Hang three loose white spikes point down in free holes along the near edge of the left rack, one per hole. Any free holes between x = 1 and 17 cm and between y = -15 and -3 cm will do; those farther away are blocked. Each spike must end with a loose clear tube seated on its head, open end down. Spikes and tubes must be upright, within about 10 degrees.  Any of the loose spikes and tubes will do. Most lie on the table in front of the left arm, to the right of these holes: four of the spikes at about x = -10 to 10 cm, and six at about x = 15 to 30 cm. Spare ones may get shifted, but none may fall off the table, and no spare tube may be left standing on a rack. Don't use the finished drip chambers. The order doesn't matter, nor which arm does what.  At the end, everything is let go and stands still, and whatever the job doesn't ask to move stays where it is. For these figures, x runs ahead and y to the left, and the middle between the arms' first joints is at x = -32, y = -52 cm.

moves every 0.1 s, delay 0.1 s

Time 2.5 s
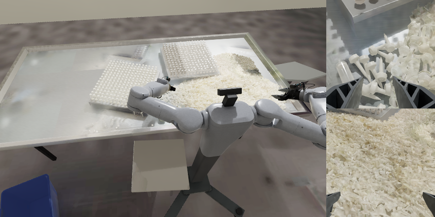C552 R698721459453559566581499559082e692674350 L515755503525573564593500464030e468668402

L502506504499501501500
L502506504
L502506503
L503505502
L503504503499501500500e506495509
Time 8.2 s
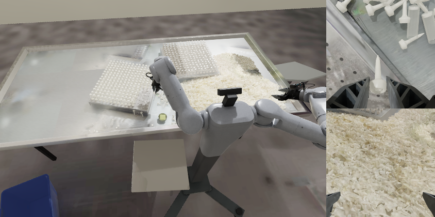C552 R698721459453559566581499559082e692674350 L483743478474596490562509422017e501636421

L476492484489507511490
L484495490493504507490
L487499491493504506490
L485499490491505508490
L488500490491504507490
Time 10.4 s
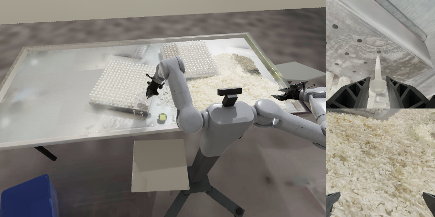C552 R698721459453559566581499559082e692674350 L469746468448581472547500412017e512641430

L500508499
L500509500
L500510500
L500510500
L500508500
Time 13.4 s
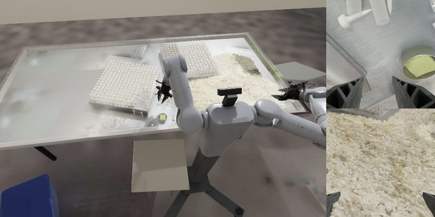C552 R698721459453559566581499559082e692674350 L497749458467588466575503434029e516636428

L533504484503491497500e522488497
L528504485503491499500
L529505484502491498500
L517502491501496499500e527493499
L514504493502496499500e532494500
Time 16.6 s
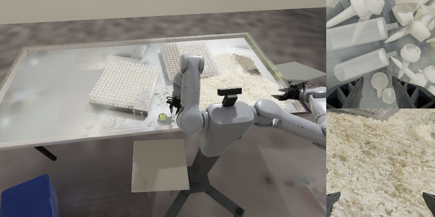C552 R698721459453559566581499559082e692674350 L521767443485594469591500458029e536636431

L501505500
L501505500
L500503501
hold
hold
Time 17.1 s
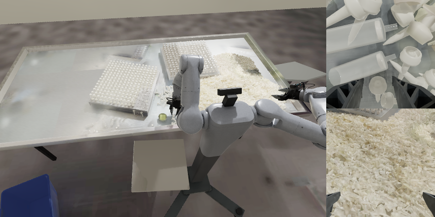C552 R698721459453559566581499559082e692674350 L521769442486594469591500458029e536637432

hold
hold
L500500501500500500480
L500500501500500500480
L500500500500500500489
L500500500500500500493
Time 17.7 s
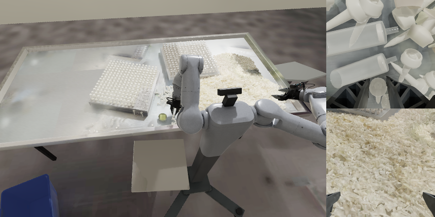C552 R698721459453559566581499559082e692674350 L521769443486594469591500458017e536637431

L500500500500500500493
L500500500500500500493
L501492501
L501484502
L501482504505499499490
L500483505509498497490
L494481505513498496490
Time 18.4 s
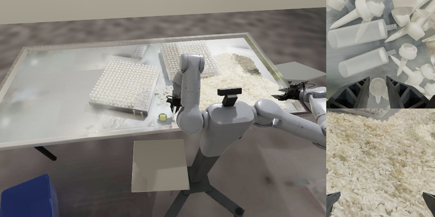C552 R698721459453559566581499559082e692674350 L522764444487595473591500459017e535632428

L487480507516497495490
L480479507517497495490
L475480508517497495490
L472482508517496495490e464482468
L471484508517496495490e461486468
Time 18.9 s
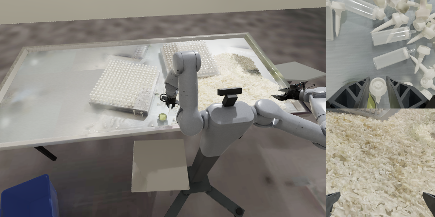C552 R698721459453559566581499559082e692674350 L513754449497600501592504462017e525620414

L472486508517496494490
L471487508517496494490
L470488507517496494490
L470488507517496494490
L470489507516496494490
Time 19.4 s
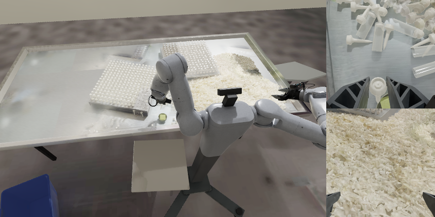C552 R698721459453559566581499559082e692674350 L498747454506594533595505468017e508617401

L469489507516496494490
L468489508517496494490e467510473
L468489508517496494490e466513473
L468490509518496494490
L469491509516497495490
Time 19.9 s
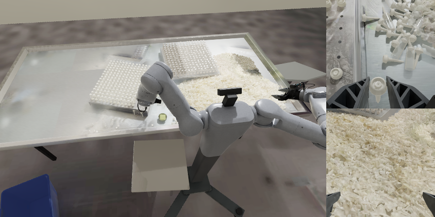C552 R698721459453559566581499559082e692674350 L484742458513581557596504473017e494620390

L480495504509498497490
L483497504510498497490
L484498506512498496490
L484501503510497496490
L489503503508498497490
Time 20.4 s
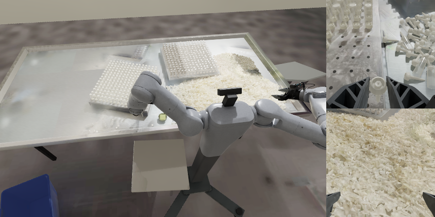C552 R698721459453559566581499559082e692674350 L472740462516563576598502478017e482629384

L492505502507499498490
L494506501506499498490
L495505501504499499490
L497505500
L498505500
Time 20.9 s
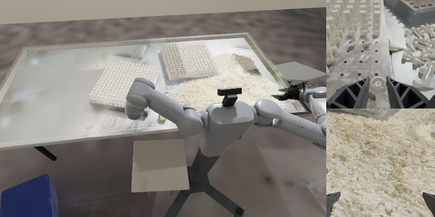C552 R698721459453559566581499559082e692674350 L469742463516555582598501480017e476635382

L499505501
L500504502
L500503501
L500502501e497503496
Le498502495
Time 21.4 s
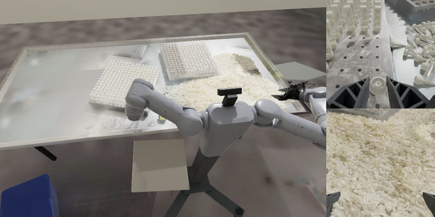C552 R698721459453559566581499559082e692674350 L469744462516555582598501480017e475637382

L500498502
L499499501
hold
hold
L499503500
L499506499
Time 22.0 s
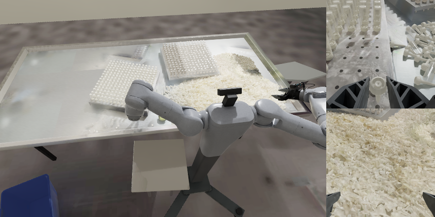C552 R698721459453559566581499559082e692674350 L469745463516554582598501480017e474638381

L500507499
L501506500
L501507501
L501508501
L500509501
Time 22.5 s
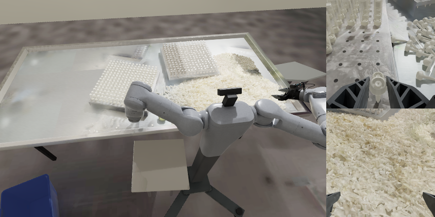C552 R698721459453559566581499559082e692674350 L469748462516555582598501480017e473640382

L500508501
L501507501
L501505501
L501504501e496506495
L500504501e496507495
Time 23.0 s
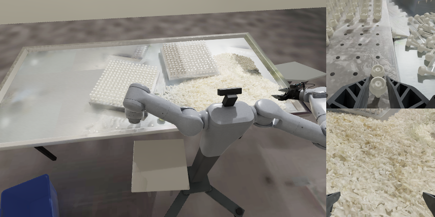C552 R698721459453559566581499559082e692674350 L469752462516555582598501480017e471644382

L500504501
L500505501
L501504501
L500502501
hold
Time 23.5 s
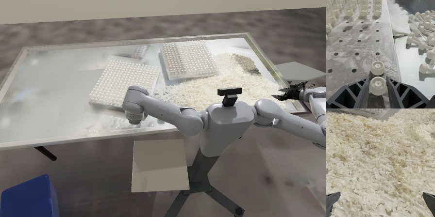C552 R698721459453559566581499559082e692674350 L469754462516554582598501480017e469646381

hold
hold
hold
L501500500500500499514
L501499500500500499514
L500492498500500500510
